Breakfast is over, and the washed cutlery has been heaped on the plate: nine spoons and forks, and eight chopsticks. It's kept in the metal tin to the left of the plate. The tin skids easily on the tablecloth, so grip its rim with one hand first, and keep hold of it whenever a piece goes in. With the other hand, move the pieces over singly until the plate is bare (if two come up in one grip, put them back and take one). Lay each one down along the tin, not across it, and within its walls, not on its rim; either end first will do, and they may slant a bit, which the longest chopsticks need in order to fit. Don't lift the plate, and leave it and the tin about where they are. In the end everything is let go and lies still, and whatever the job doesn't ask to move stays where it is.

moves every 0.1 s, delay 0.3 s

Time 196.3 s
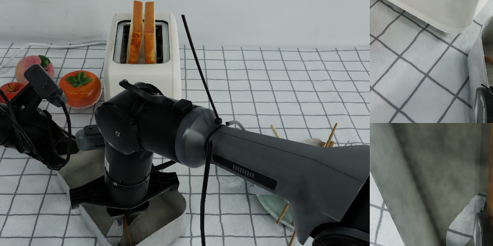C543 R474623330486598512594509532004 L455617358552575540562500421002

R501507498
R501507498
R501508498
R501508498
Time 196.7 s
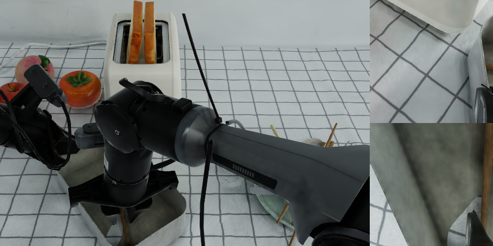C543 R474623330486598512594510532016 L455617358552575540562500421002

R501508498
R501508498
R502507498
R502507498
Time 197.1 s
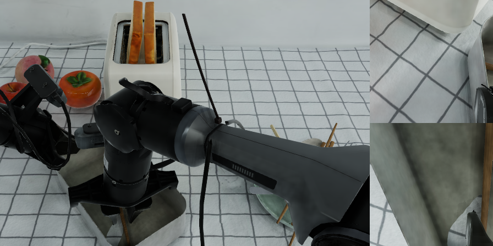C543 R474623330486598512594510532016 L455617358552575540562500421002

R501508498
R501507498
R502507498
R502508498
R502508498
R502508498
R502508498
R502508498
R501507498
R501505498
R501503498
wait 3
